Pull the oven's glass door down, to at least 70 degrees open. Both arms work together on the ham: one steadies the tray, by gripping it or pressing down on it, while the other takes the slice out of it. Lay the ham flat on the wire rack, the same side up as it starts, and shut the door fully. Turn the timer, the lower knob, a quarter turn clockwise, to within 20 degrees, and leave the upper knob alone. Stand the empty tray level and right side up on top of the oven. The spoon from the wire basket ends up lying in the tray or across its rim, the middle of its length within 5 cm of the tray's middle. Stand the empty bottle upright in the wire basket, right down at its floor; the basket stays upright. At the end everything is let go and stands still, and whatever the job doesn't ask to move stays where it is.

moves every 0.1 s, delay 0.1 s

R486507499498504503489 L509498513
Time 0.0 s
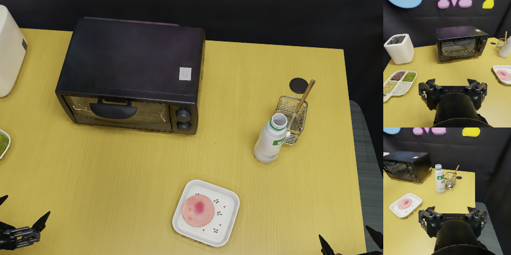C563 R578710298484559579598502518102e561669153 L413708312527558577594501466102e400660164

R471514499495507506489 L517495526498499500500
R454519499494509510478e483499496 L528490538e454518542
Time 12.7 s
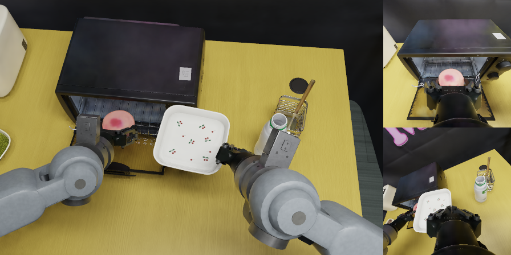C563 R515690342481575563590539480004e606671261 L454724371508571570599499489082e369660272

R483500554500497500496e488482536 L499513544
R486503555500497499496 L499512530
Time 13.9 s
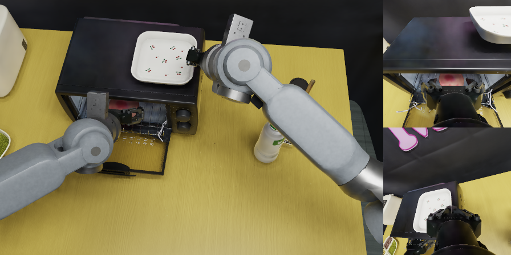C563 R500691393474575561591539490004e586659290 L454729384507571570600500490093e374662278

L503483458503504500492
L505488446502505500484
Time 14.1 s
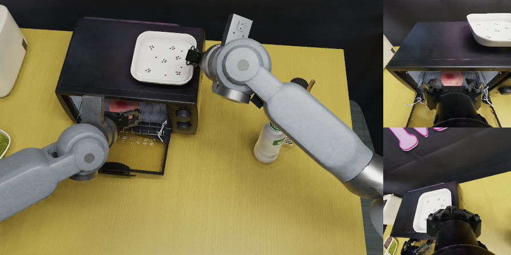C563 R500691394475575561592539490004e587657291 L453724376508569572599501488088e369659274

L507487445502505499487
L507491454502504499486
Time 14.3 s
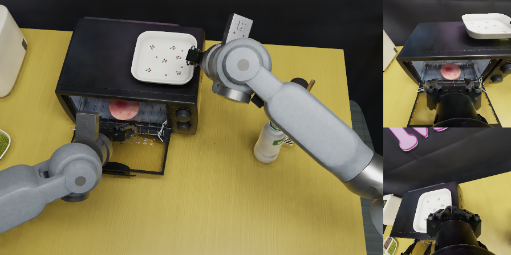C563 R500691394475575561592539490004e587657291 L453722365510568573599501485078e365656269

Re504490503 L505493465502503499492e489494481
Re504490503 L504497481500502499495e495499488
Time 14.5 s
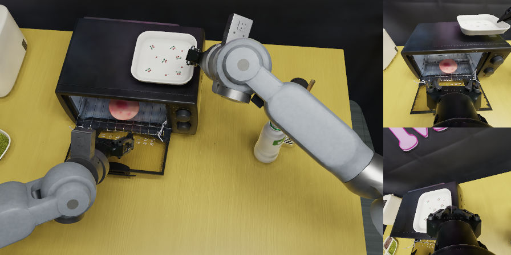C563 R500691393474575561591539490004e588656291 L453720360512567573599501484073e363655266

R502499501 L502499493
hold
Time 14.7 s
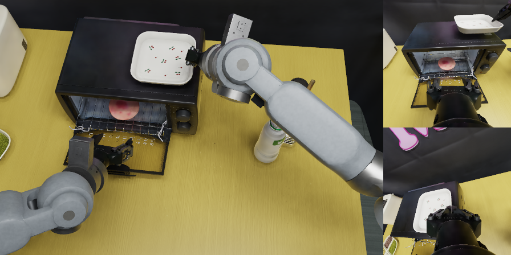C563 R500691394474575561592539490004e588655291 L454719357513567573598500483070e362655264

L501501498
L501501498
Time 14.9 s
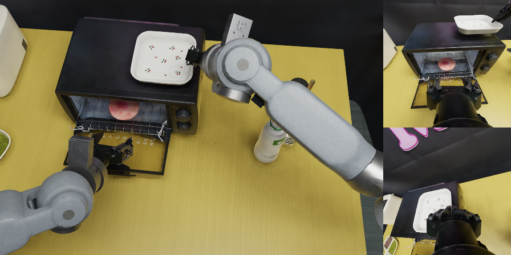C563 R500691394474575561592539490004e588655291 L454719357513567573598500483070e362655264

hold
hold
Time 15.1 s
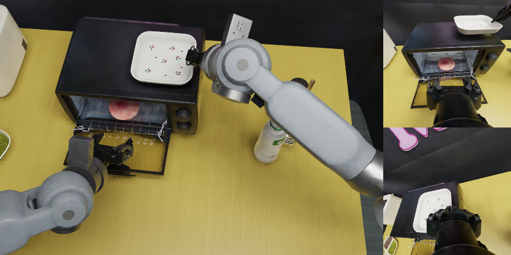C563 R500692394475575561592539490004e588655291 L454720356513567573598500483070e362655264

hold
hold
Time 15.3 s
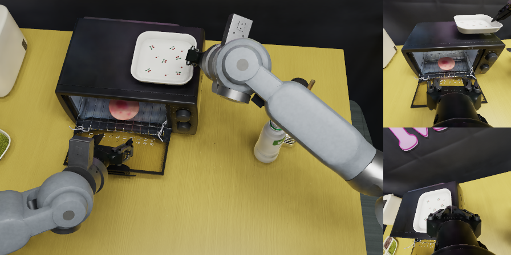C563 R500691394474575561592539490004e588655291 L454720356513567573598500483070e361655264

hold
R500504500 L508492488502502500492
R500509500 L517483477504505499492
R501513500 L526480465505508498484
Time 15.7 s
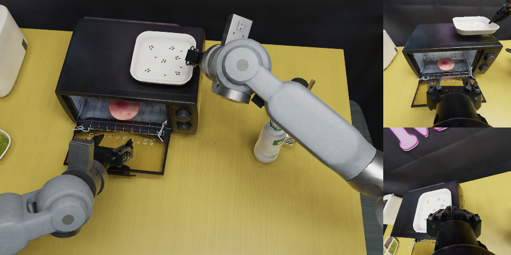C563 R499692394474575561591539490004e588655291 L455717354514566574598500481066e361654263

R501514500 L528480461506509498484
R501513500 L527497463505509498484
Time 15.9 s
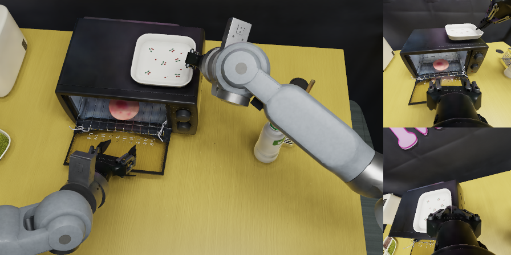C563 R499695394474575561591539490004e588656291 L462712345520561577597500474054e360653261

R501512500 L522514470505509498484
R501508500500500499522 L515538477504509498484
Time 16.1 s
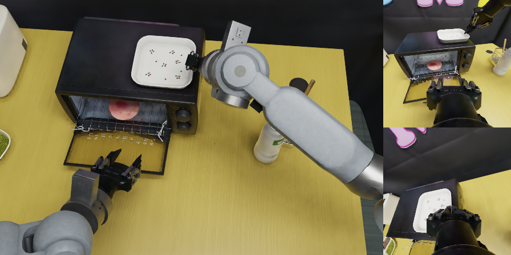C563 R499697394474575561591539490004e588656290 L467713339527557578595500468044e359653258

R501504500500500499522 L509553483504508498484e501515482
R501503499499500500518e503494501 L504558488504507500484e505520483
